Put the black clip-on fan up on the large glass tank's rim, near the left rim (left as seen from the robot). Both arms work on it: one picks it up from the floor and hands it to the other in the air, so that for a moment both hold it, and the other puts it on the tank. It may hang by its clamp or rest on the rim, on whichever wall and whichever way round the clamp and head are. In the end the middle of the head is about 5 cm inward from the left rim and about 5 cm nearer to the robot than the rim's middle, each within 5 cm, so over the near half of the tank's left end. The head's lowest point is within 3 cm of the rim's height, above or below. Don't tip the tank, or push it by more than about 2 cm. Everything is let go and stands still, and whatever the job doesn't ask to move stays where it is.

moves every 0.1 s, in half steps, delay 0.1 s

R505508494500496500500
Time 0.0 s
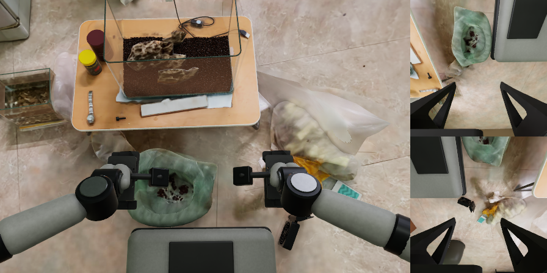C573 R546710280501600498501502600089e600621228 L455708280500600499499499400089e400620227

R508516487500490500500
R523536474500478500500
R536550466500470500500
R556572448500462500495e505476460
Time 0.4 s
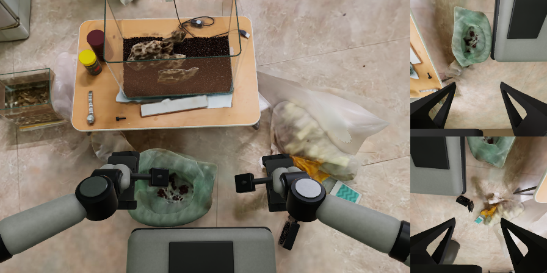C573 R549713277501600499490501599089e601619225 L455708280500600499499499400089e400620227

R565586439500454500495e502478462
R571588440500450500492
R568584453506446501495
R561600439500448500492
